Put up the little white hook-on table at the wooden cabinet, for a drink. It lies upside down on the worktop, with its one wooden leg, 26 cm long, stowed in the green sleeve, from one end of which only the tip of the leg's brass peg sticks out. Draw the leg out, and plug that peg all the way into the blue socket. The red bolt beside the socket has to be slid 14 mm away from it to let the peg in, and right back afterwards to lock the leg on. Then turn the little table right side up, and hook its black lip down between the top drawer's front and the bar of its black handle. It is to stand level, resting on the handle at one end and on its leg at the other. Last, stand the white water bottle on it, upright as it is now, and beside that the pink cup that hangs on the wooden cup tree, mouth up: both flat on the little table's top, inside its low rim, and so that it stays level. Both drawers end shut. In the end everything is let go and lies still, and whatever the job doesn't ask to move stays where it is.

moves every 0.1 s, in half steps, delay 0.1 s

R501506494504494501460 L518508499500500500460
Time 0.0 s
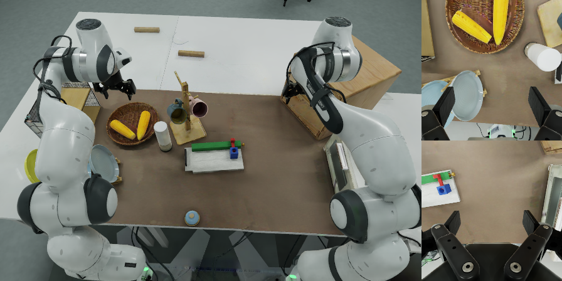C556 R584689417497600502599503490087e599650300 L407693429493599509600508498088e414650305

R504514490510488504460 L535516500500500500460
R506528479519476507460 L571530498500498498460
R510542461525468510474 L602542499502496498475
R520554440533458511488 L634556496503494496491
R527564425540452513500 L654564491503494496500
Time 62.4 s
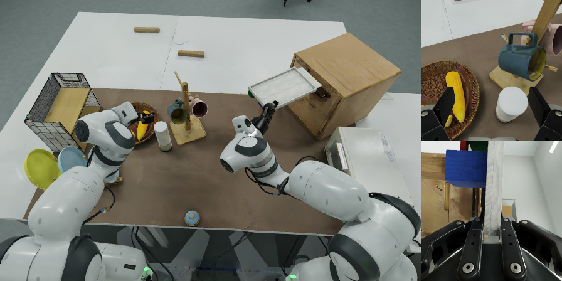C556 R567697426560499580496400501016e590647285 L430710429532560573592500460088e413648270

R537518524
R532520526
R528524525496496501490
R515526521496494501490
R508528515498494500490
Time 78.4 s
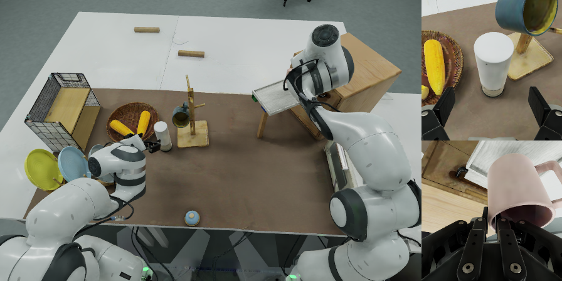C556 R604680451528583548414500550011e600651303 L434736412532560573592500460088e406649269

R499548530493516515490
R497544530496512513490
R498538526498510512490
R497530518501508508490
R498524510501506504490
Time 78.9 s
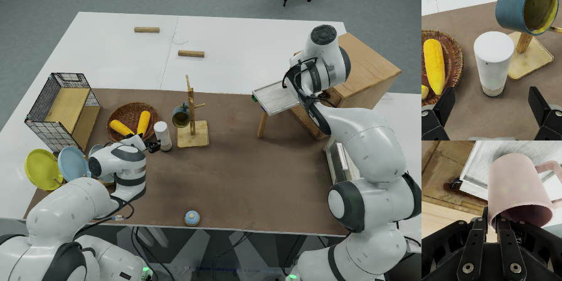C556 R604688455526586544416498554011e601653308 L434736412532560573592500460088e406649269

R499520508503506505490
R499522506504506503490
R499518506504504503490
R499516504504504503490
R499512504506504503490
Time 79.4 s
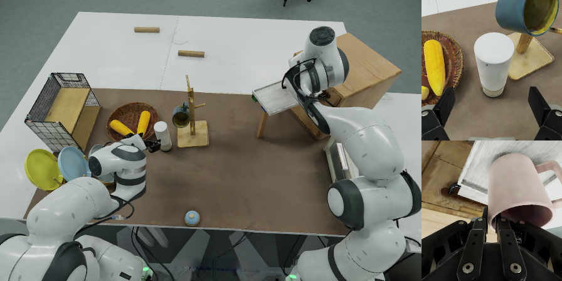C556 R604690455525587543416498555011e601653309 L434736412532560573592500460088e406649269

R499508504506504503490
R499508504506504503490
R499508504506504503490
R500508502
R502504498
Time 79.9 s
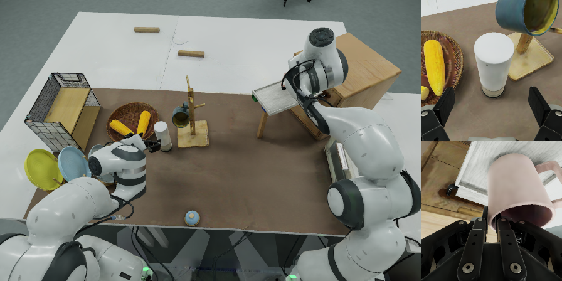C556 R603691456525586544417495556011e601653309 L434736412532560573592500460088e406649269

R503502496
R503502494
R503502494
R503502494
R503502494
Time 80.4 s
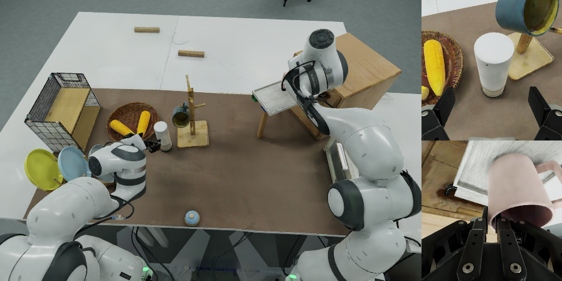C556 R603691456525586545417495556011e601653308 L434736412532560573592500460088e406649269

R503502496
R501502496
hold
hold
R500502498498500500526 L500482498498498500467
R500500498498500500526 L498462498494496501467
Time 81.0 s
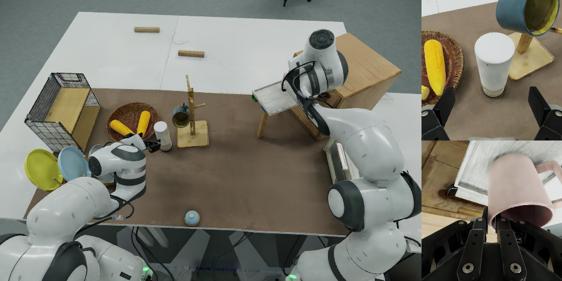C556 R603691456525586545417495556016e601653308 L434735413531561573592500460078e408649267

R500500498498500500526 L495428495488490500469
R500498498498500500517 L494402487484486499485
R496480497500500500505 L492380476480484499500e597532390
R495464495 L486366471478480500500e606536398
R492442489 L486358475475478502500
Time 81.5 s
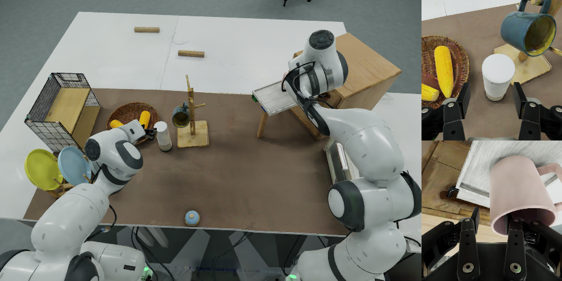C556 R604691455525586544418496556038e601652307 L433718415525567569594498467055e416651261

R490426484 L493362483473478504500
R499426455 L518374503469476503500
R509432431500494500500 L537384524465474504500
R521452398498492500500 L567414550465474504500
R529472371498492498500 L588440571463474502500
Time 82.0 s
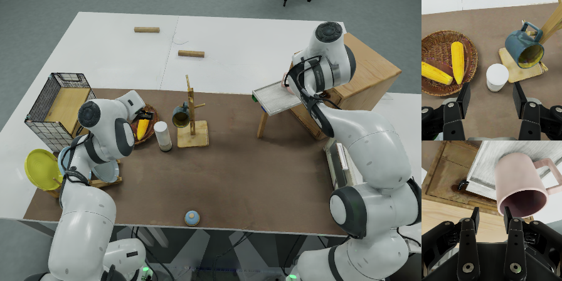C556 R604679446525586545418494557038e599650299 L436693415512579560599498483055e430653259

R522506354498492498500 L603474590465476500500
R512532344501492496500 L609494599466478498500
R497556345503490496500 L613504602468480497500
R491572348505490497500 L613506602468482497500
R486578352505490497500 L611502599470482495500
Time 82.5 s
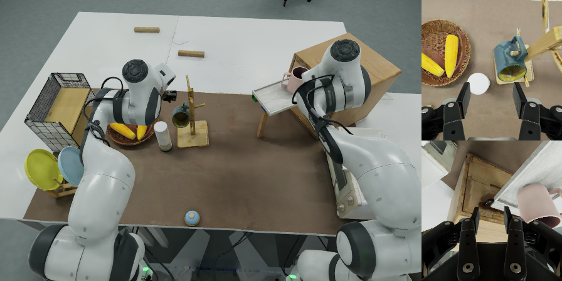C556 R606685418524587542417496555038e595647271 L458692430497589545600503501055e429650286

R481578355507488497500 L610500597471484493500
R480570365507488497500 L593496586473486490500
R478562375506488499500 L579498576476488486500
R482544402506490499500 L554502552480494487500
R484530426508490499500 L538506531486498490500
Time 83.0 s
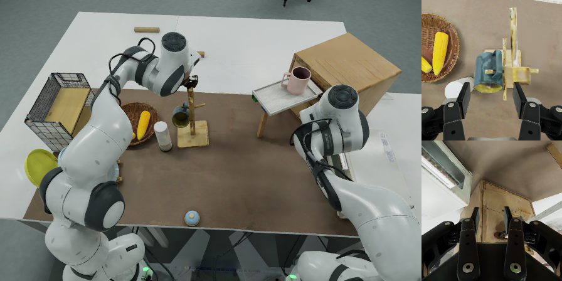C556 R603698395524588542416497554038e592651250 L470692443494593536599503510055e419652311

R486512461508490499500 L525502510489502492500
R488498486508490499500 L519496497492502497500
R489490504506490499500 L514492488494502499500
R490486513506490501500 L514494486
R489484516504490501500 L512498490
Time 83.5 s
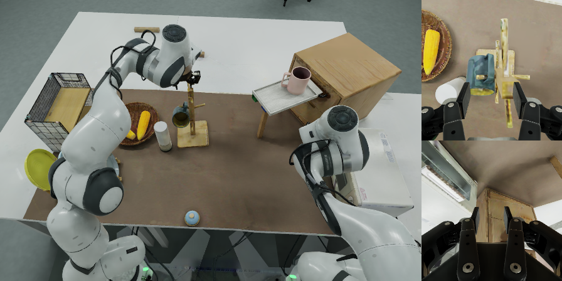C556 R603702389524587544415497553038e592655240 L473692444496594533599500511055e417656320

R489482518504490501500 L507502495
R490484514504492501500 L502504500
R492488511 L500504502
R494490509
R497494506
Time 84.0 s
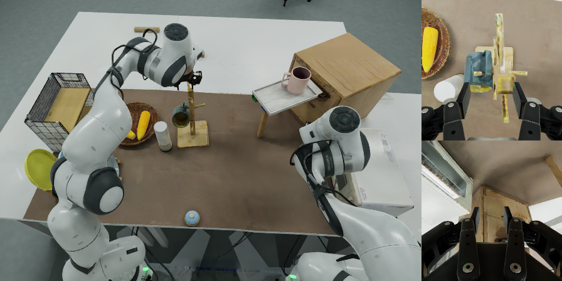C556 R602700390522586547413495549038e593655240 L473692444497595531599500510055e418656321

R499496506
R499498504
hold
hold
hold
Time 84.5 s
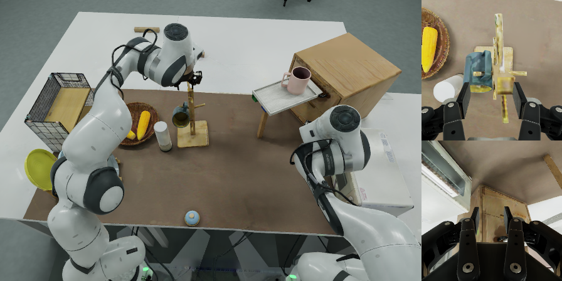C556 R602700391522586547413495549038e593654240 L473692444497595531599500510055e418656321

hold
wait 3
L497512504
L497524506
L496542512
L497556516
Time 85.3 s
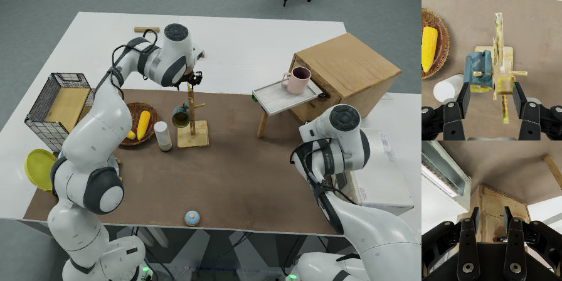C556 R602700391521586547413495549038e593654241 L473693444497595531599500510055e418656321

L496562522
L496562524
L500500500
L500500500
L499500496
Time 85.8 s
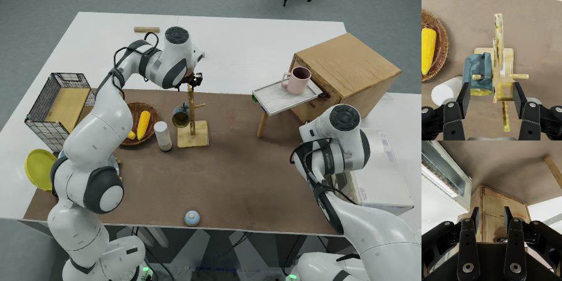C556 R602700391522586546413495549038e593654241 L473695445497595532600500510055e417656321

L497500495
L497500495
L497500495
L503498496498500502533
L507494495498500500533
L513494496498500500532
L514494498498500500519
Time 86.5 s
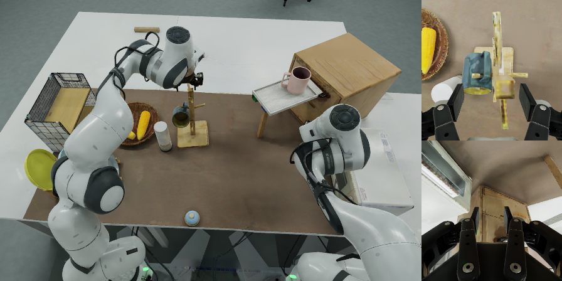C556 R602700391522586546413495549038e593654241 L475694444496595531600501509085e418656321

L512504502498498500506
L507514507
L504524511
L502528511
L502532512
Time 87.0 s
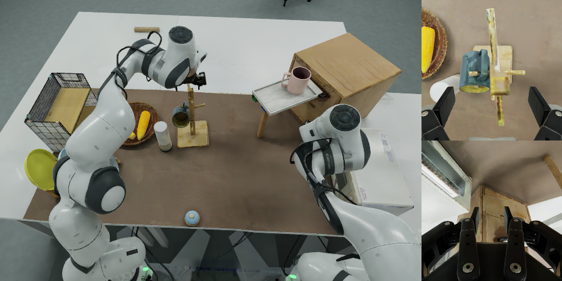C556 R602700391522586546413495549038e593654240 L476695444496595530600501509088e419657322

L502532511
L502534511
L504534513
L504534513
L502534512
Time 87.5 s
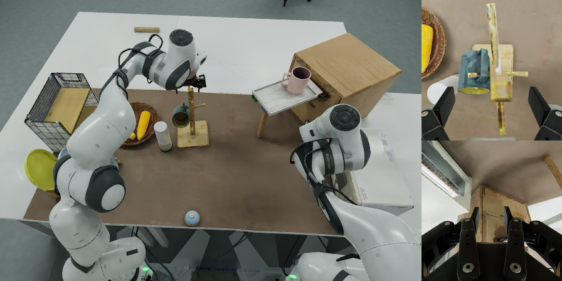C556 R602700391522586546413495549038e593654240 L475700445496596529600502509088e418657322

L502534512
L502532512
L502526511
L501520508
L501514508
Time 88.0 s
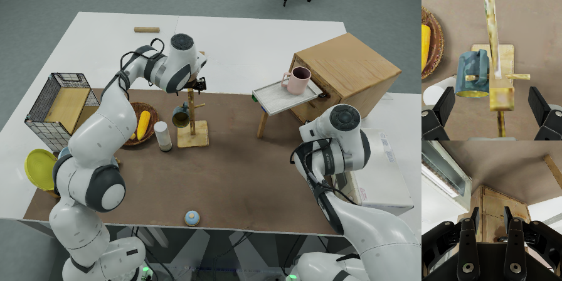C556 R602700391522586546413495549038e593654240 L476703445496596529600502509088e418657323

L501510508
L501510508
L501510508
L499508506
L497506504
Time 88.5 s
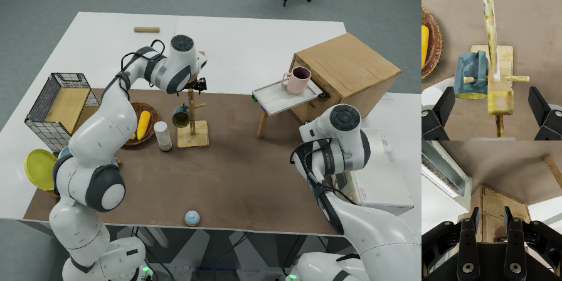C556 R602700391522586546413495549038e593654240 L476704446497595530600501510088e418657323

hold
hold
hold
hold
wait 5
L500498498500502500460
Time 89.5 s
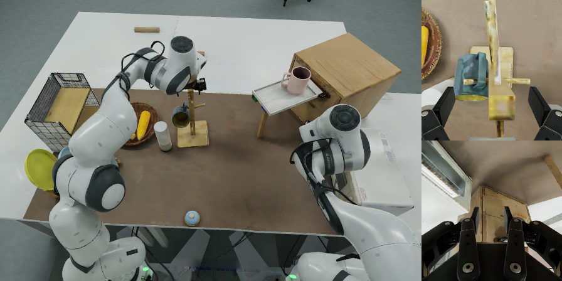C556 R602700391522586546413495549038e593654240 L476705446496595531599500510088e418657322

L500500498500502500460
L500500498500502500460
L500500498500502500460
L502500498500502500460
L502500500500502500460
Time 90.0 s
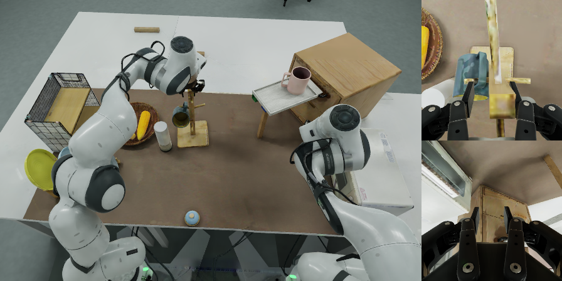C556 R602700391522586546413495549038e593654240 L476704446497595531600500510030e418657322

L498502500500500500471
L496502499498500500475
L496502499498500500475
L496502499498500500475
L496502499
L496502499
L496502499
L496502499
L496502499
hold
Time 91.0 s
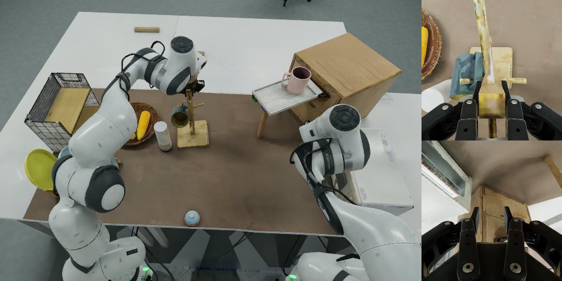C556 R602700391522586546413495549038e593654240 L476704446497595531600500510026e418657322

hold
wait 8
L504498501499500506490
L508492501498500510490
L511488508500496512490
L515480517502494512490
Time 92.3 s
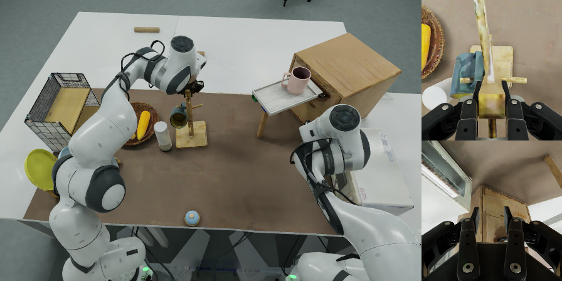C556 R602700391522586546413495549038e593654240 L474705445493596529599504510026e419657323

L515478531503486507490
L510478538506478503490
L505480545506472499490
L500480549508470499490
L500482551509470497490
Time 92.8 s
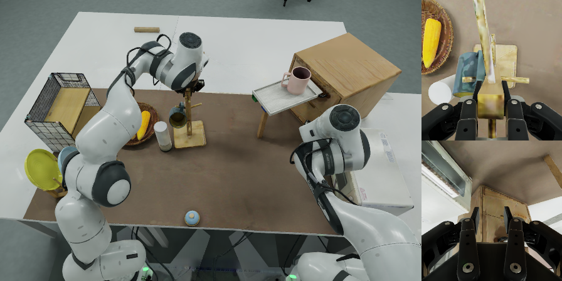C556 R602700391522586546413495549038e593654240 L473704447486596526598509520026e421661328

L502482551509470497490
L502484551509470497490
L504486551509470497490
L507490546509474497490
L512496540509480497490
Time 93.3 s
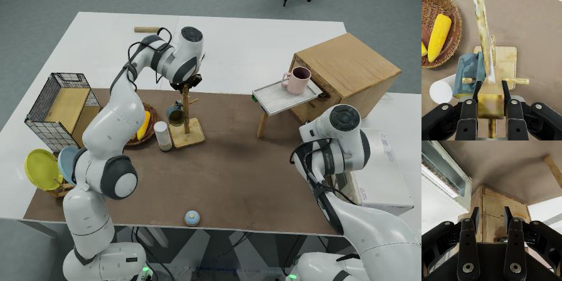C556 R602700391522586546413495549038e593654240 L470704452482596523593509536026e424665334

L500500500500500500490
L500500500
hold
hold
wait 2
L504498503
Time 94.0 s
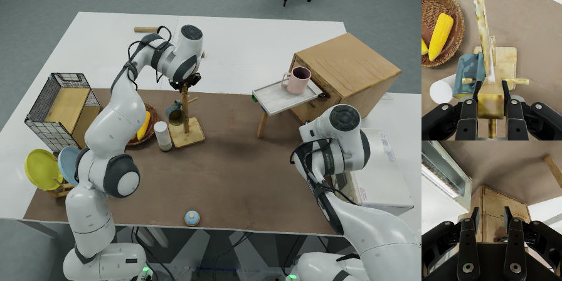C556 R602700391522586546413495549038e593654240 L469704452481596523593509536026e424666335

L507494507500500500490
L508494511502498498490
L511494518504496499490
L513494522504494499490
L514494527506494499490
L515496533507492497490
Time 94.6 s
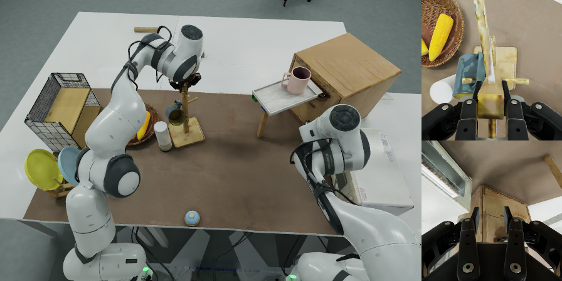C556 R602700391522586546413495549038e593654240 L469704452481596522593510536026e425667336

L517496535509492497490
L517500535509492497490
L517504533509492497490
L515508531509492497490
L516512529509492497490
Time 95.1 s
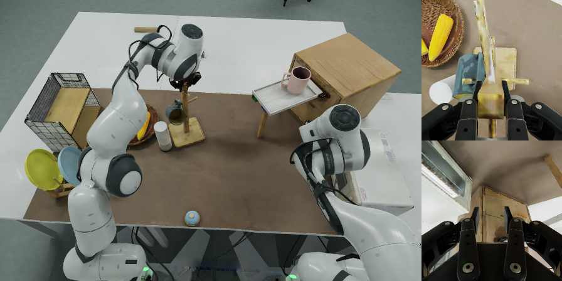C556 R602700391522586546413495549038e593654240 L469704453481596522592509537026e425667336

L516512529509492497490
L516512529509494497490
L516512529509494497490
L516512529509494497490
L516512529509494497490
L516512529509494497490
L516512527509494497490
L516512527509496497490
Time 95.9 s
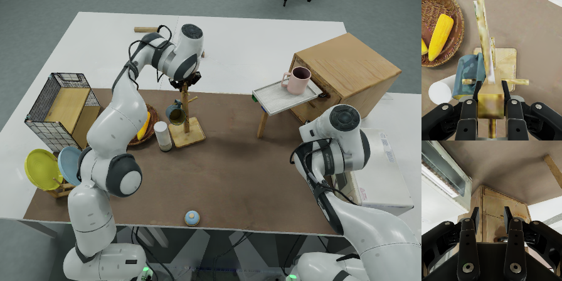C556 R602700391522586546413495549038e593654240 L469704454481596523592509539026e426667336

L516512527509496497490
L516512525507496497490
L516512525507496497490
L518512525507498497490
L518512525507498497490
L518512525507498497490
L518512525507498497490
L518512525507498497490
L520506528509496497490
L521498532511494498490
L524492536513494496490
L526486541513494496490
L527482543513496496490
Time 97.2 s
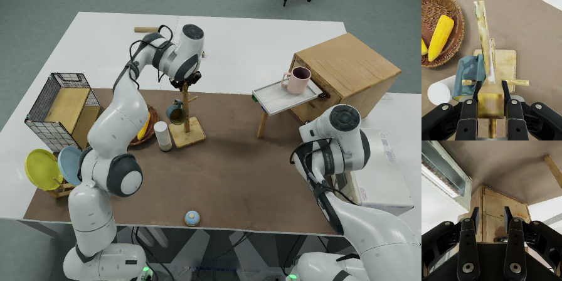C556 R602700391522586546413495549038e593654240 L470703455480595524591509540026e426668337

L529478543511496494490
L500500500500500500490
L500500500
L496506489
L496506489
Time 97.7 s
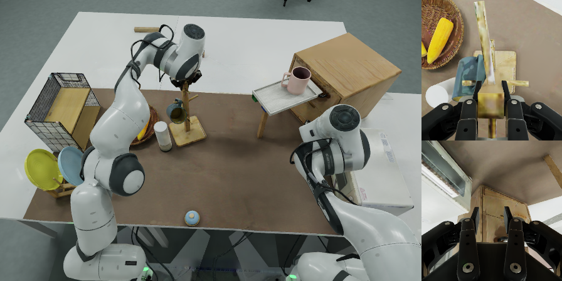C556 R602700391522586546413495549038e593654240 L470703456480595525591509541026e427669337

L496506489500500500540
L498504489500500500540
L498504489500500500540
L503498492500500498540
L507488495502500498540
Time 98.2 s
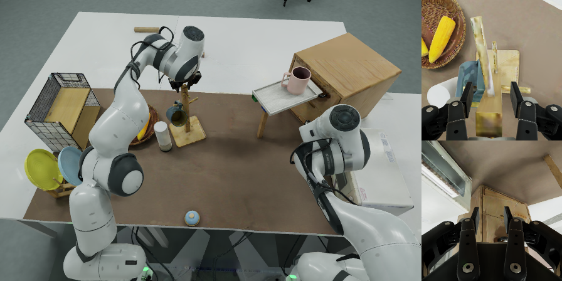C556 R602700391522586546413495549038e593654240 L468706455479595523591511541061e426668337

L509484495503500496527
L511468492503500496514
L514458488
L517440485
L521426481
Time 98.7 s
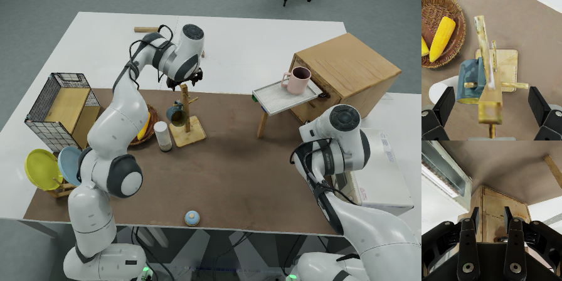C556 R602700391522586546413495549038e593654240 L469700454480595525591509541088e426666335

L509416471500504500500
L491412466502510500500
L456434460506516499500
L443460462506514499500
L407480450512520500500
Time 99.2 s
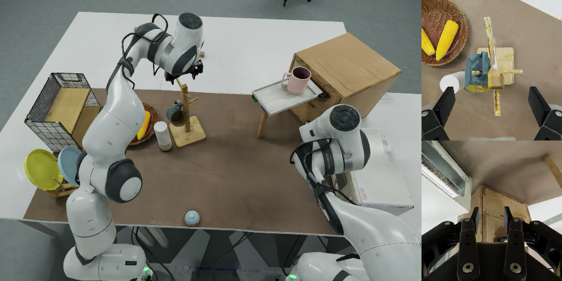C556 R602700391522586546413495549038e593654240 L468685448484594530593505536088e426661326

L383494436516526503500
L361502420520530503500
L343506405521530508500
L337524392520528511500
L348552390523530510500
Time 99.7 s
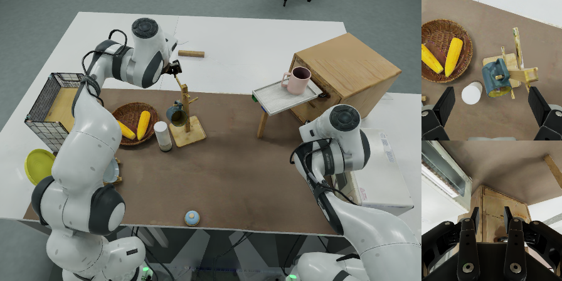C556 R602700391522586546413495549038e593654240 L444680438496589545599497515088e422650294

L364562392525536506500
L395578400530540503500
L427594405532544501500
L473612419530544501500
L507624432528542501500
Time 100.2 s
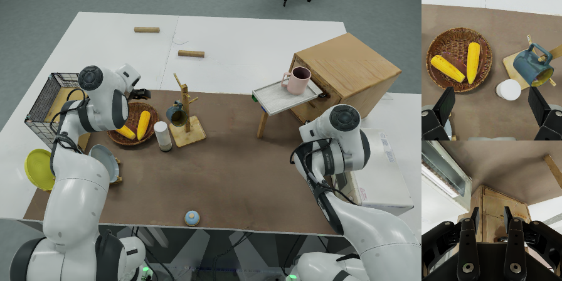C556 R602700391522586546413495549038e593654240 L423693424507580559600495494088e424650269

L533628447524540502500
L548626457522538502500
L555620464520538501500
L556616469520538501500
L557612473520538501500
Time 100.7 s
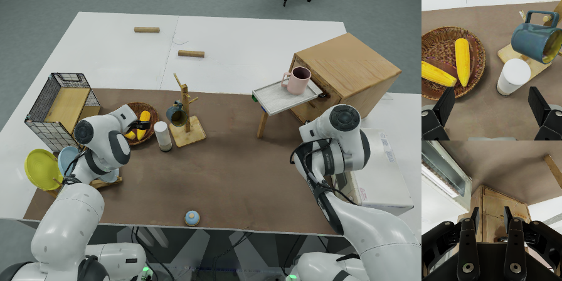C556 R602700391522586546413495549038e593654240 L425718415520571568597496475088e414651260

L559612475520538501500
L555594485516534501500
L552578492512530502500
L546542504508522503500
L540510513508516503500e447502548
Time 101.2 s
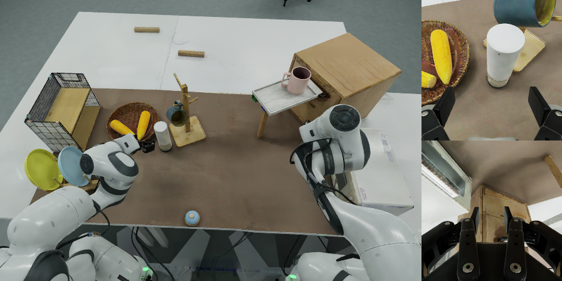C556 R602700391522586546413495549038e593654240 L429738409532564570592497461088e396651265

L535488520508512503500e475500530
L531478521506510503500
L529474521506510503500
L529472521506508503500e496498513
L527476519506508501500e496498513
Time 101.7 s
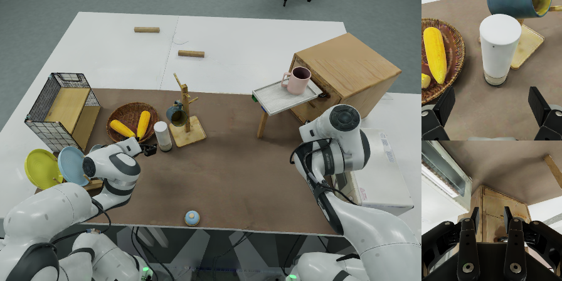C556 R602700391522586546413495549038e593654240 L431738409533564570591499458088e391652269

L520484515502506500500
L508492511
L501500506e499498506
L499506504e499500506
L500508500
